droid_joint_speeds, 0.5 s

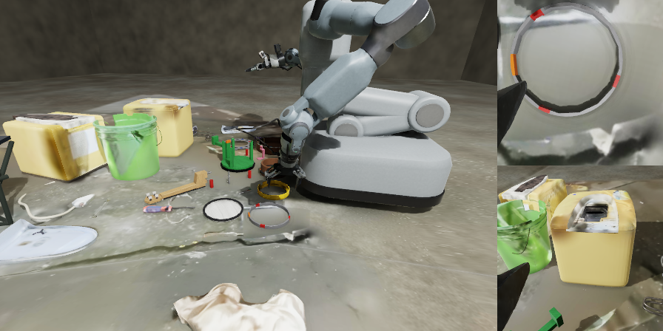R joints -99 62 70 133 40 -34 -24, 420 -336 513, 93 25 -28, 25 -97 -3, 101. L joints 139 -35 -58 -104 6 -6 41, 101 422 142, 13 -31 -94, -96 -26 -5, 101. Camera 43 1275 603, 20 -89 -40, -98 -22 0

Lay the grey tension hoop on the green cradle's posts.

[0.00, 0.00, 0.00, 0.00, 0.00, 0.00, 0.00, 0.00, -0.02, 0.04, 0.12, 0.04, 0.11, 0.03, -0.05, 0.00]
